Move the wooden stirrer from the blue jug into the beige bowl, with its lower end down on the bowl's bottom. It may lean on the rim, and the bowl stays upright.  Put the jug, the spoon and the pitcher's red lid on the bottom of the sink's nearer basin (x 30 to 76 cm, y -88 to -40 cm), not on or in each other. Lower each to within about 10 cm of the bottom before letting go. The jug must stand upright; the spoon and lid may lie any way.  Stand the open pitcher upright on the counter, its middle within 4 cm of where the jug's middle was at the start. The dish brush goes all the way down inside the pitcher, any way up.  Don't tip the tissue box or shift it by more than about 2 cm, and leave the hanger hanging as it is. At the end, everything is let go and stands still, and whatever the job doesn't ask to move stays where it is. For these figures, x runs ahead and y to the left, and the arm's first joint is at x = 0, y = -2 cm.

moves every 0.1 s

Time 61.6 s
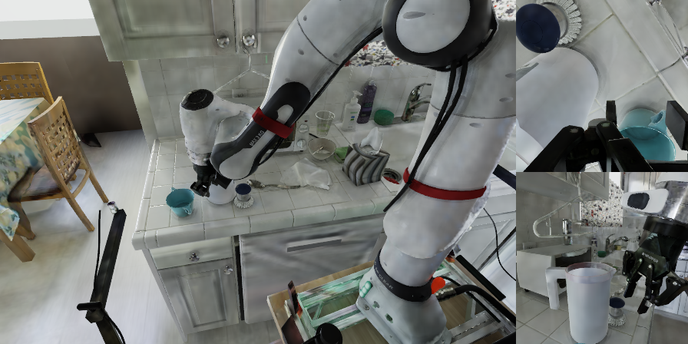C539 R459648404494596526457521412042e555519355

R452513504501493500500
R451514504501493499500
R451514505501492499500
R450514505502492499500
R452513505502493499500
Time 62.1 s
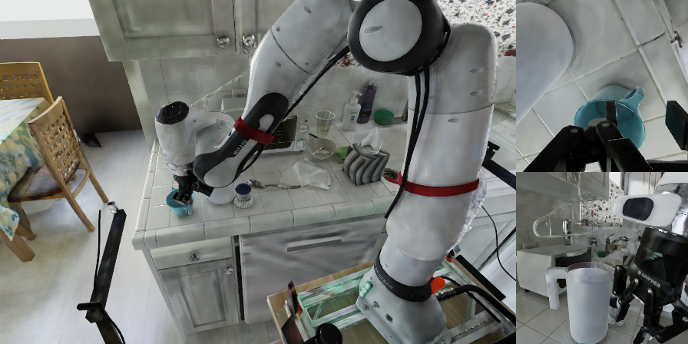C539 R445653401493596528470524408042e546525361

R458513506502494499500
R463511508501496500500
R469509510501497500500
R473507511501498500500
R477506512501498500500
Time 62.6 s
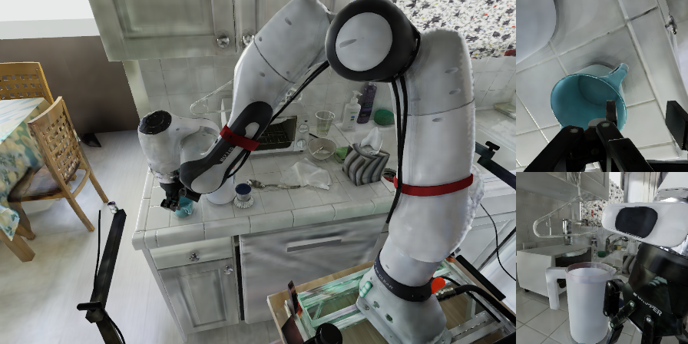C539 R436656399492596528476526406042e540530365

R479505511501498500500
R480505511
R481504511501498500500
R481504511501498499500
R484503512
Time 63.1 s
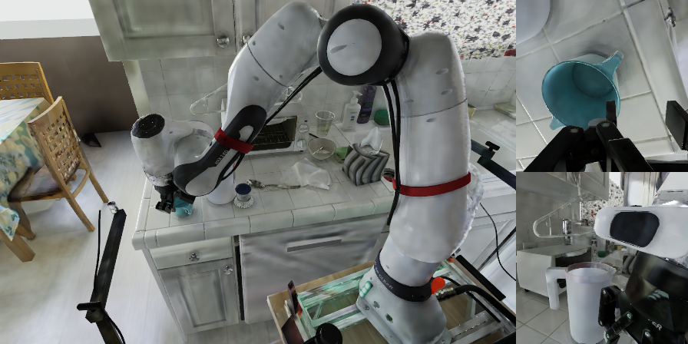C539 R433657398492595529478526406042e537532366

R487503513
R489502513
R491502513
R491501513
R492501513
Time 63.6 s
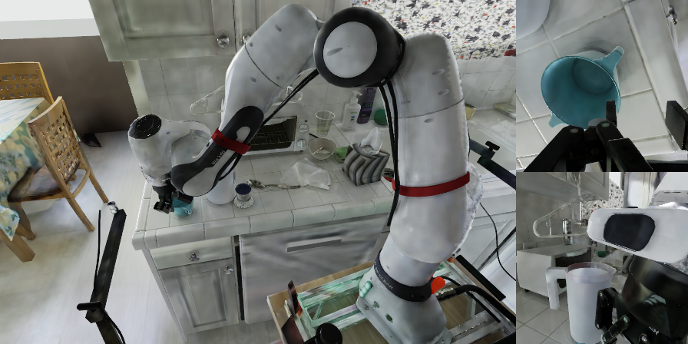C539 R431657399492595529479527406042e536533366

R492501511
R494502507
R496502502
R499501499
R500499498
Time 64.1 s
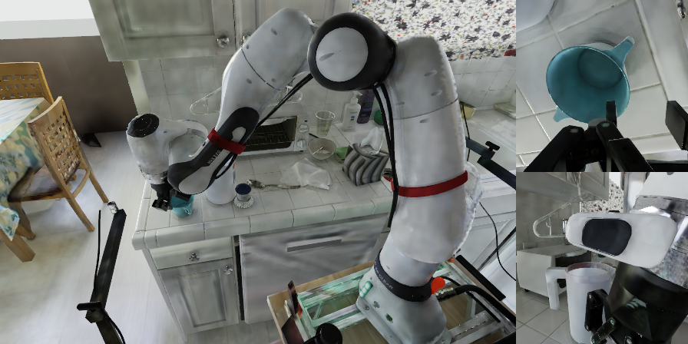C539 R429658401492595529480527406042e535535367

R502498499
R502498499
R502498499
R502498499
R502498499
R502498499
R502498499
R502498499
R501509504
R499520508
R498520508
R496527508
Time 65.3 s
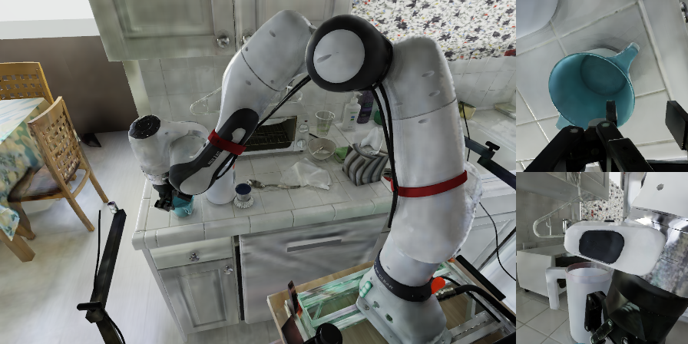C539 R431661403494595529479527406042e534536368

R492528508
R488528508500498503500
R487525507501498503500
R487523507501499503500
R487520506501499503500
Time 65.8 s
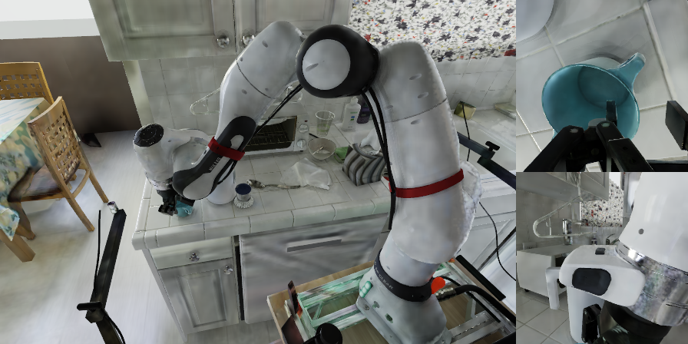C539 R431668405495596529480527406042e531540370

R487518505501499503500
R488517505501500503500
R488517505501500504500
R488517505501500504500
R489516504501500504500
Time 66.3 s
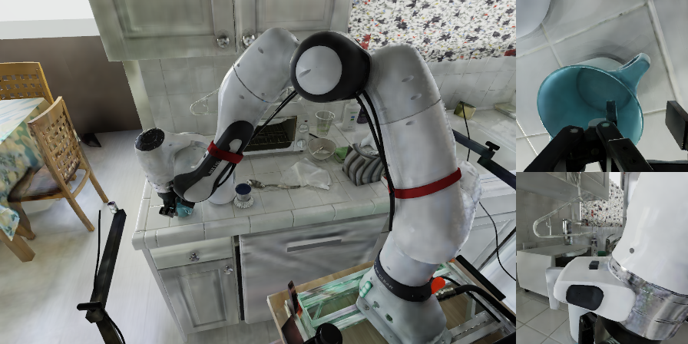C539 R430671406494596529481527406042e530542371

R490513503501500503500
R490510502501500503500
R490508501501501503500
R490507501501501503500
R491507501501501503500
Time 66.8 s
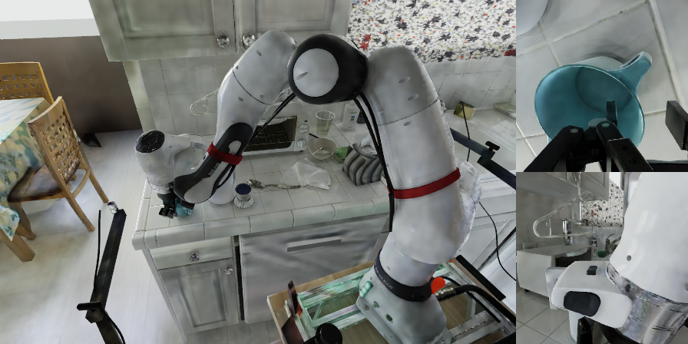C539 R429672407494596529480527406042e529543372

R492507501501500503500
R494506501
R497504501
hold
hold
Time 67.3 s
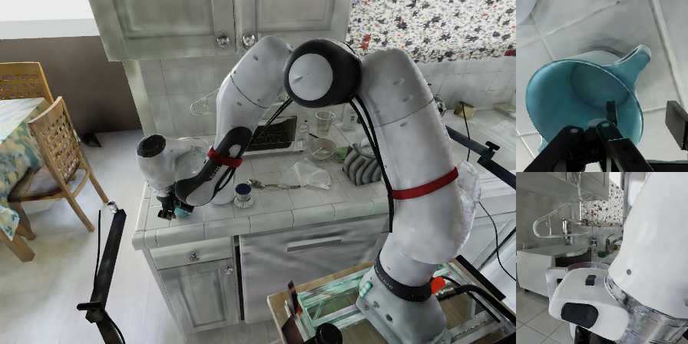C539 R428675407492595529480527406042e528545373

R500497500
R501498500
R502498499
R502498499
R502498499
R502498499
R502499500
R502498500
R502498500500500500460
R502499500500500500460
R502499500500500500461
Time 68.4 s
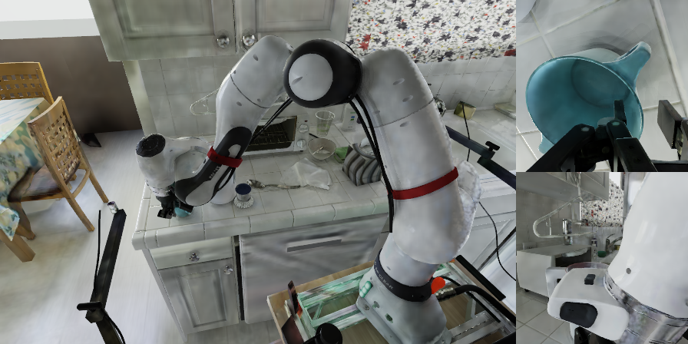C539 R427674407491595529480527406024e528545373

R502499500500500500471
R502499500500500500480
R502499500500500500490
R503499499500500500495
R502499499
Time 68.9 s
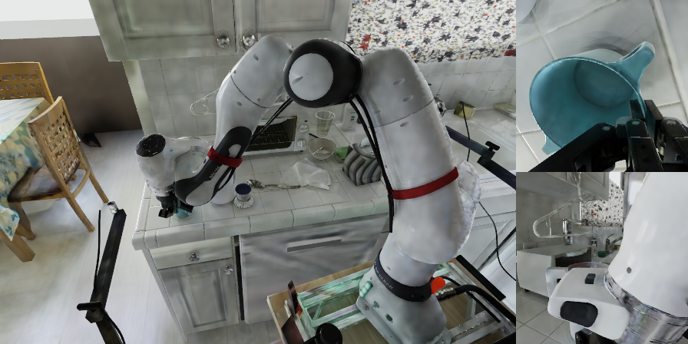C539 R427674407491595530480527406005e528545373

R502499500
hold
hold
hold
hold
R500486497
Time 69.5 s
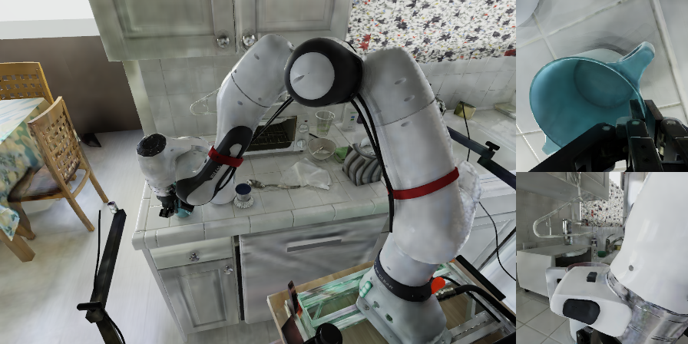C539 R428674407491595530480528406005e529544372

R502471494
R504457488
R508448480
R511460482498501498496
R512476486498500496496
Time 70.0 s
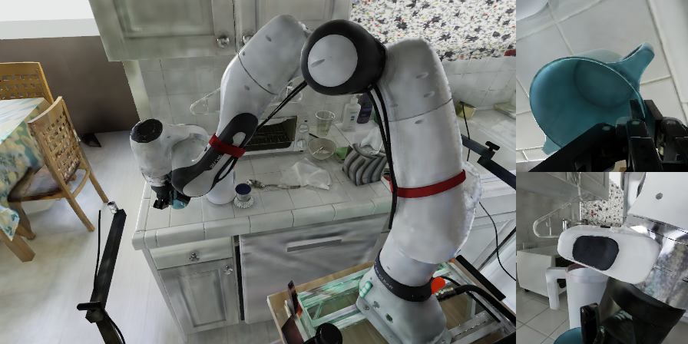C539 R427660404489594532478529407005e533537368

R511491491498500496496
R508501495497499496496
R505504496497499497496
R503503496497499497496
R501501497497499497496
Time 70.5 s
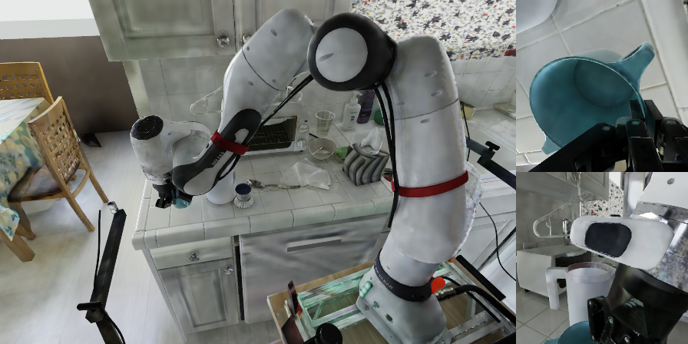C539 R430659403491595531479528406005e535535367

R499500497
R497500499
R496500501
R496500502
R496501502
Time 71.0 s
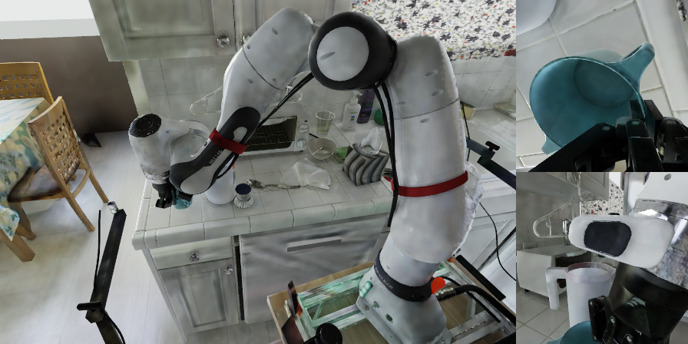C539 R430659402492595529480527406005e535535367

R497501501
R497502501
R498503500
R499502500
hold
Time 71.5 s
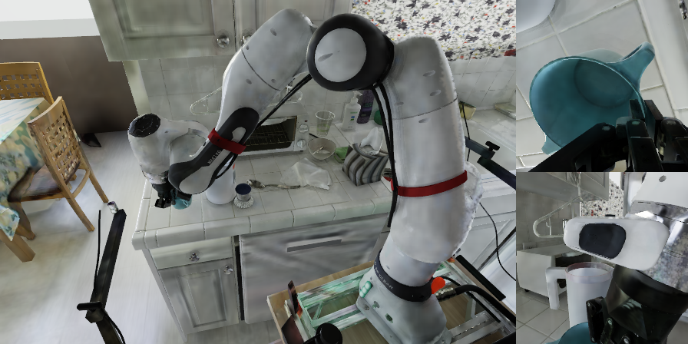C539 R430659402492595529480527406005e535535368

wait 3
R512488495
R523478491500499500496
R540462486500498499496
R556448482500497499496
R568439479501497498496
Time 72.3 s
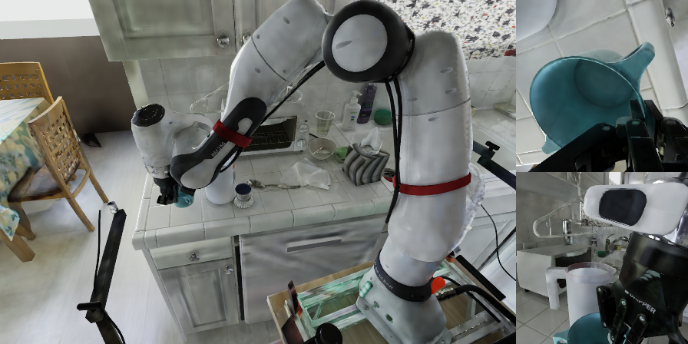C539 R434651398491596525482523405005e541530364

R559452485503498498496
R563453484503498498496
R568455487503497498496
R576453489502497498496
R563462496503498499496
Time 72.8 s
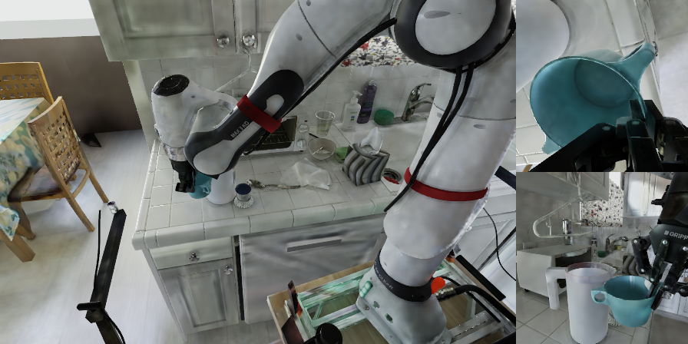C539 R452635393492597523487522403005e557518349

R560468503504499499496
R557474507504499499496
R557477510502499499496
R548481511
R548481515502499500496
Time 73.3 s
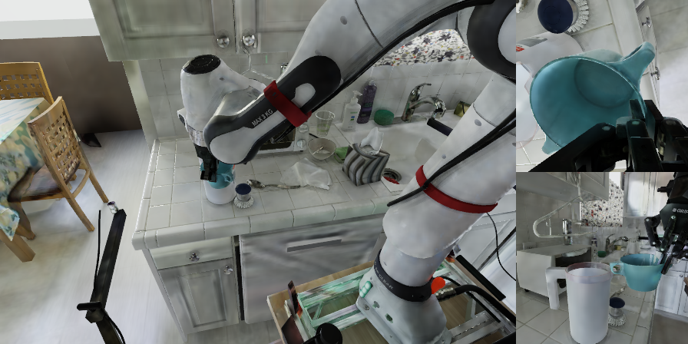C539 R467627394494597523490523403005e570513335

R549482516
R553482519502498500496
R545484515
R545485515
R545486515501499500496
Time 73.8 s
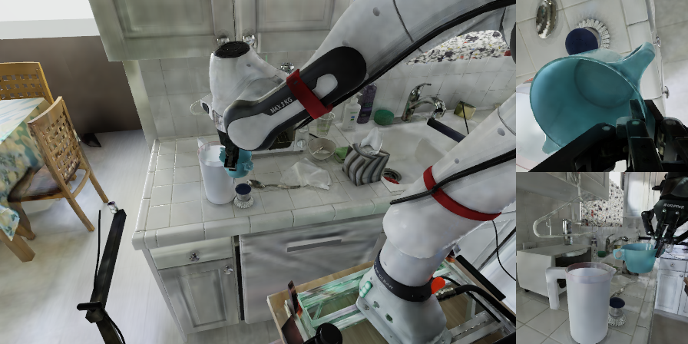C539 R481623401495597524493523403005e578513327

R548487518
R541489515
R541490517501499501496
R542492518501498501496
R545492522
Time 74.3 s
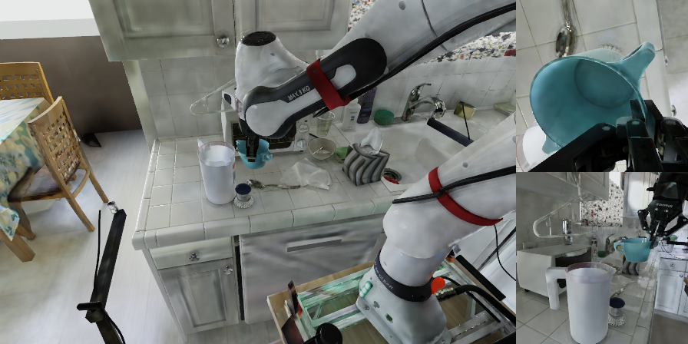C539 R495620408496597523496523403005e584514323

R538493518
R539493519500499501496
R541494521
R545495526500499501496
R538495522
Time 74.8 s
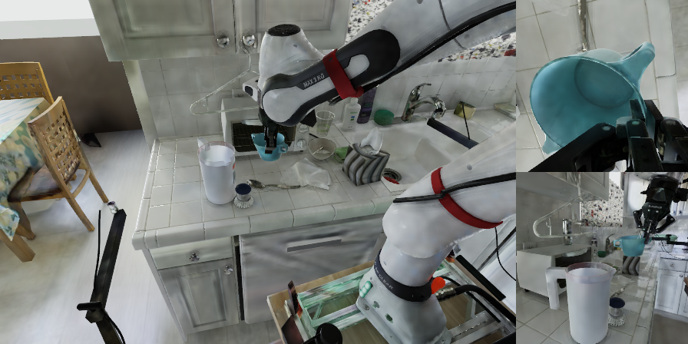C539 R507619417495598522498522402005e588514322

R538496523501499501496
R539497523
R543497527501499500496
R537498522
R538498524502499500496
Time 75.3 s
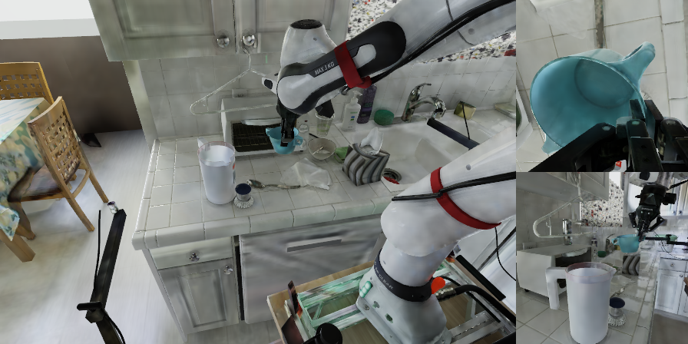C539 R519618426495598520500520402005e589514323

R539498526502498499496
R543499530
R537499526
R537499528502499499496
R537500531
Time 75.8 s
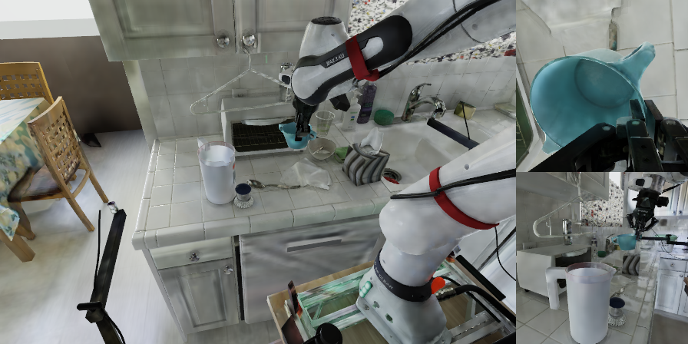C539 R531618433494598519502519402005e590514324

R540500536502498498496
R534500532
R535500534502499498496
R536501535502499498496
R540501538502498498496
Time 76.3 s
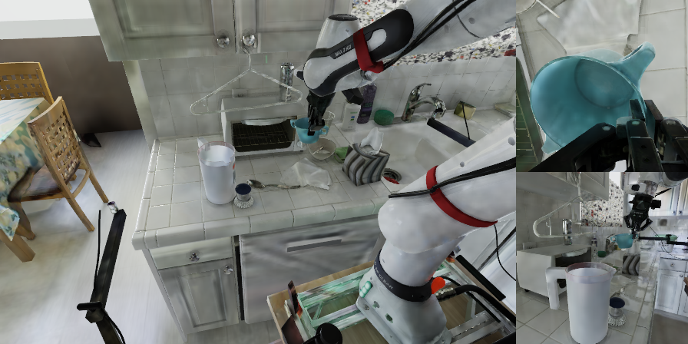C539 R543618442494598518505518402004e590513327

R535501533502499498496
R536501534502499498496
R537501534502499498496
R541501537502498498496
R536501532502499498496
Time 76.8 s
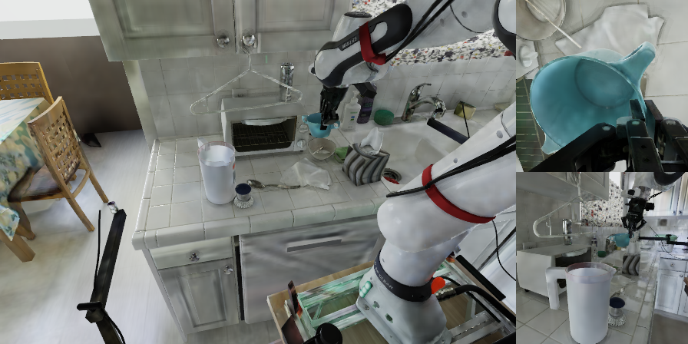C539 R555619452495598518508518402004e589513333

R537502532
R537502533501499498496
R541502535
R534502531
R535502531501500499496
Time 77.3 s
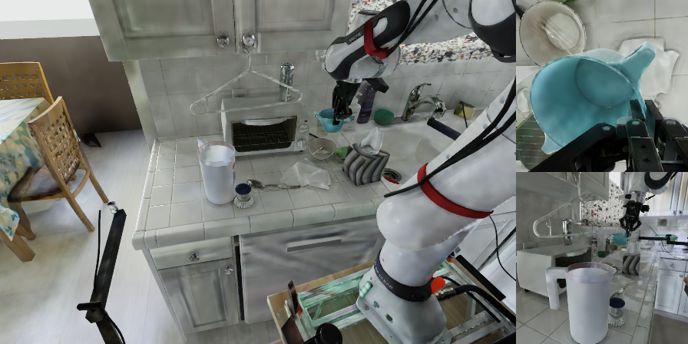C539 R567619461496598518510518402004e587513340

R536503531500499499496
R541502533
R535502528
R538502528500500499496
R539502528
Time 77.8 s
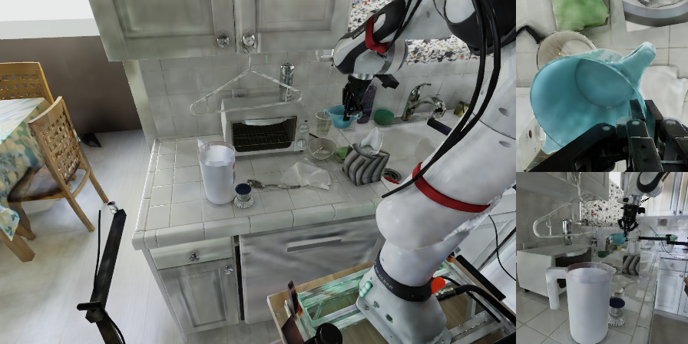C539 R579620470497598517513518402004e585513348

R543502530500499499496
R537502526
R538502526499500499496
R540503527499500499496
R544503529499499499496
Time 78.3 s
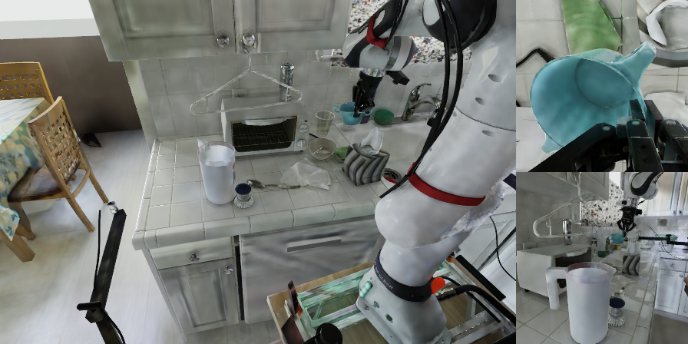C539 R591621478496599517515517403004e583515356

R539502525
R541503525
R542503526500500498496
R547502528499499498496
R541502523
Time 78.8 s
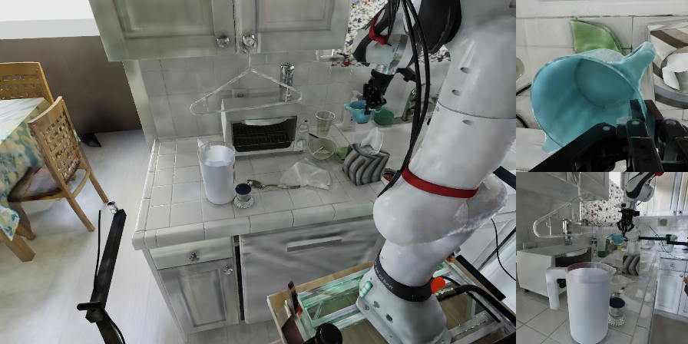C539 R604622486497599516518516403004e582518365

R543503524
R544505525500500498496
R548506527
R541505523
R542507524499500498496
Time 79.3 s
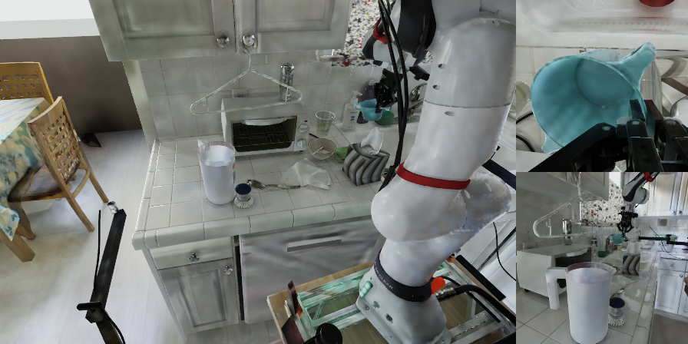C539 R617624493498599515520515403005e582523375

R542510525
R546512528499500498496
R539510524
R539515525499500499496
R537519526
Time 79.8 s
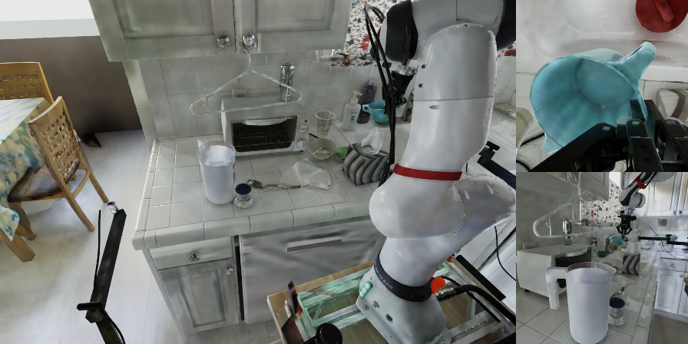C539 R629629500498599513522513403005e584529386

R540523528500500499496
R535519523
R532525522500500498496
R528529522
R527534524
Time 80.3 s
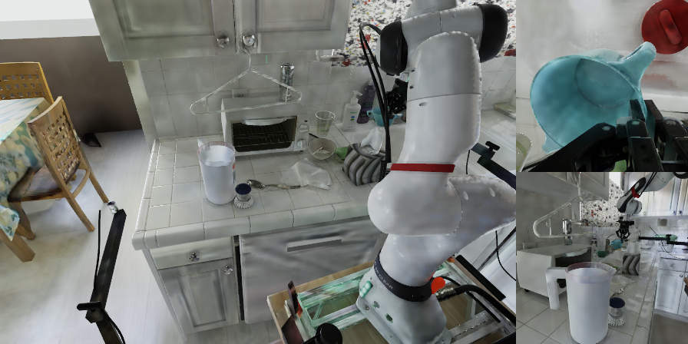C539 R638639506499599512524512404005e587538396

R524527520
R521531519500501499496
R518534519
R516539519
R515532517
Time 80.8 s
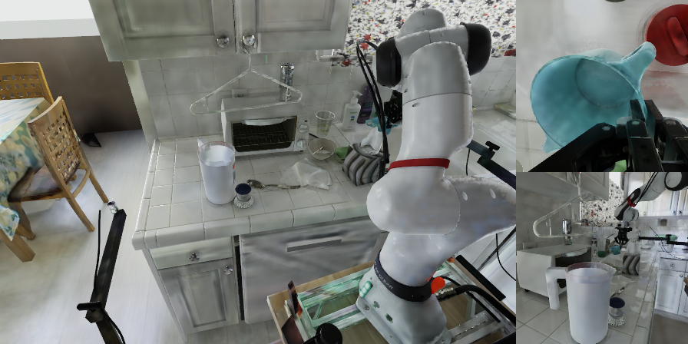C539 R642652510498600509525510404005e591548403

R516534517502502498496
R516536517503502498496
R515540518504502499496
R514530515504502498496
R515532514504502499496
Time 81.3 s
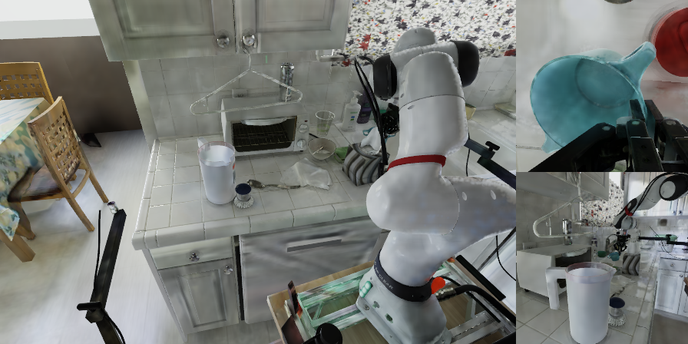C539 R643667513497600509524509403005e593558408

R516533515504502500496
R515535515504502501496
R517540515505502501496
R518544516505502501496
R518540515505501501496
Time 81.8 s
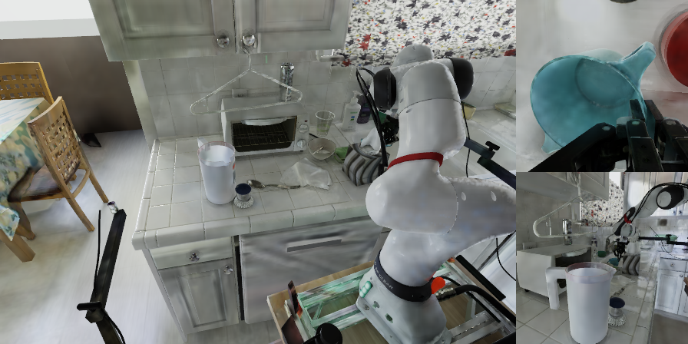C539 R644682515494599510524511403005e598567412

R518541515506501502496
R519542515507502503496
R518534514507502503496
R519536513507502504496
R519538513507502505496
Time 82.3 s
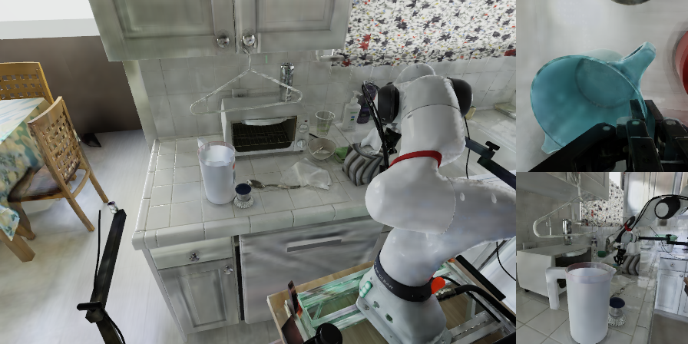C539 R647697516487598514522517404004e604579413

R517531513507502504496
R518533513507502504496
R517532513507502503496
R516531513507502503496
R514523511506502502496
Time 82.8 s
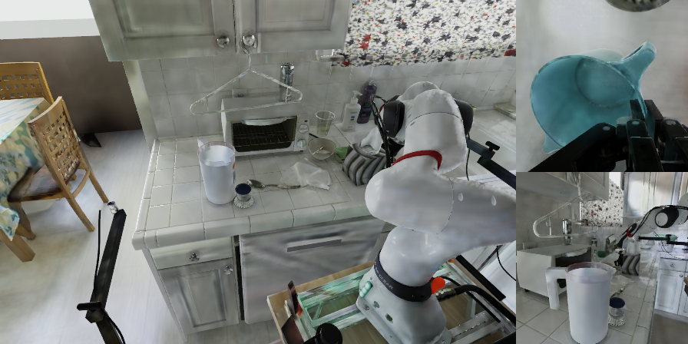C539 R650709517480596519520523405004e611591413

R513520511505501501496
R512516510505501501496
R511514510504501501496
R510513508504501501496
R510512506503501501496e512524493
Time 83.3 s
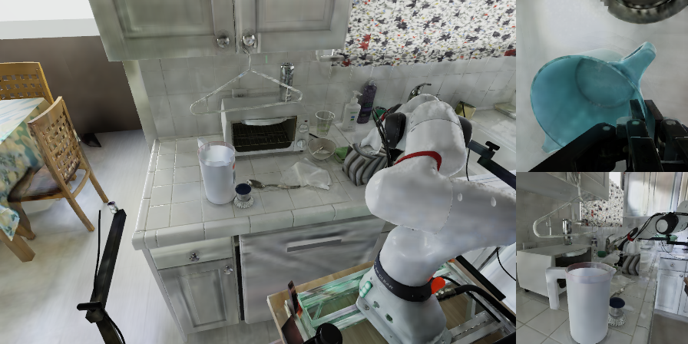C539 R651716519477595523519527406004e614600411

R509511505503501501496e511522493
R510510503
R512510502501501499496
R511508502
R509506502
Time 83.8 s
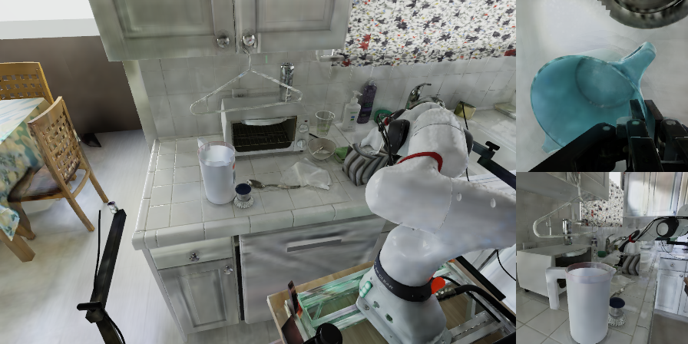C539 R652719520474593525518530406004e616606410

R508503501
R508502500499500498529
R507501499499501498529
R508501498499501498528
R506502498499501498518
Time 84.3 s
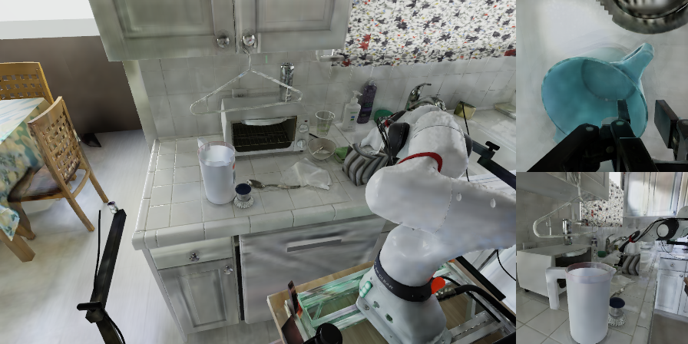C539 R653719521475593526519531407028e616608409

R504502498499501499510
R501502499
hold
hold
hold
